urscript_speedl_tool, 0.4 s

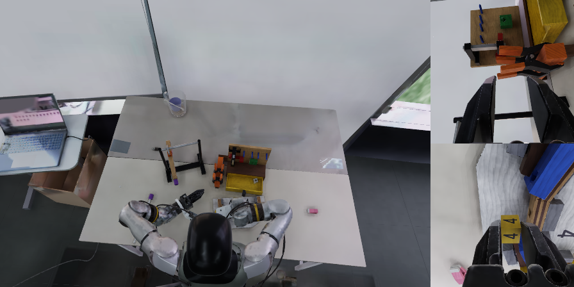R 110 1086 281, 16 99 0, -9 1 100, 16. L -57 1038 373, 82 2 58, -6 100 5, 26. Camera 1136, 0 86 51, 100 0 0

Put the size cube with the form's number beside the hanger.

speedl(in_tool([-0.001, -0.003, 0.003, 0.00, -0.02, 0.02]), a=5) # right
rq_move(255) # right
speedl(in_tool([0.000, 0.000, 0.000, 0.00, 0.00, 0.00]), a=5) # left
rq_move(170) # left
